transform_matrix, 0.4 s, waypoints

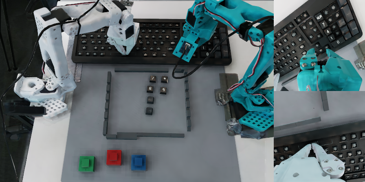R -147 -92 24, 0 0 -100, -15 -99 0, 0. L -166 94 58, -2 1 -100, 49 87 0, 26. Camera 228 -9 582, -42 -5 -91, -8 100 -1
right matrix: 0.989 -0.150 0.001 -0.147 -0.150 -0.989 -0.001 -0.092 0.001 0.001 -1.000 0.024; gripper: 0.000
left matrix: -0.870 0.493 -0.022 -0.166 0.492 0.870 0.014 0.094 0.026 0.001 -1.000 0.058; gripper: 0.026

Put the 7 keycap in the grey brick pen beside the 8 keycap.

right matrix: 0.988 -0.152 0.001 -0.147 -0.152 -0.988 -0.001 -0.092 0.001 0.001 -1.000 0.024
left matrix: -0.998 0.060 -0.012 -0.198 0.060 0.998 0.023 0.120 0.014 0.023 -1.000 0.047
